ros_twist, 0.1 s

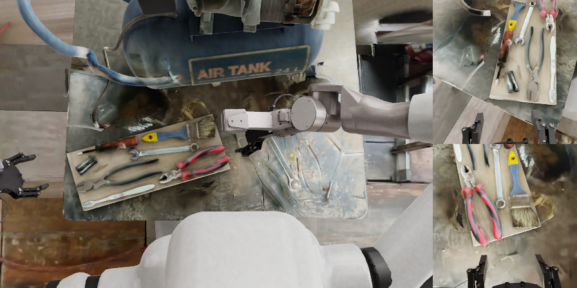R 301 -62 101, 6 53 -85, 100 -7 2, 69. L 256 423 124, 26 -66 -71, -93 -37 1, 70. Camera 104 15 1100, 18 -2 -98, -10 -99 0

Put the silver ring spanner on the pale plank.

right_twist: {linear: {x: -0.031, y: -0.038, z: 0.003}, angular: {x: 0.15, y: 0.00, z: -0.04}}
right_gripper: {position: 0.070}
left_twist: {linear: {x: 0.000, y: 0.000, z: 0.000}, angular: {x: 0.00, y: 0.00, z: 0.00}}
left_gripper: {position: 0.070}
